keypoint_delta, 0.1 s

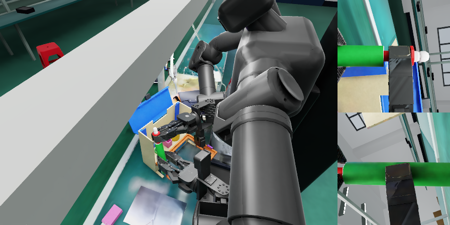R -41 506 408, -85 -2 -53, 50 -37 -79, 13. L -23 579 379, -69 20 70, 72 11 68, 27. Camera 788, 0 69 73, 100 0 0

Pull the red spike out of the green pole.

R500501500489509518513492481 L500499501492499491510502508
